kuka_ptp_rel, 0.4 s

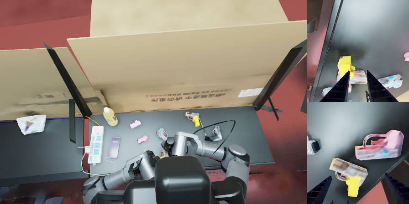R joints -43 -34 58 -115 -48 92 39, 237 -56 54, 1 5 -100, -79 -61 -4, 102. L joints -19 28 -54 -128 17 94 -95, 223 38 51, 20 -14 -97, 88 46 11, 33. Camera 66 51 1367, 37 -2 -93, -6 -100 0

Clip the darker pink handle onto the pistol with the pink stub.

R: PTP_REL {A1 -6.85, A2 -1.25, A3 6.15, A4 1.68, A5 -4.44, A6 -3.10, A7 -22.01}
R: GRIP(103.4)
L: PTP_REL {A1 -1.99, A2 3.38, A3 6.56, A4 3.99, A5 8.21, A6 -3.22, A7 4.30}
L: GRIP(34.0)
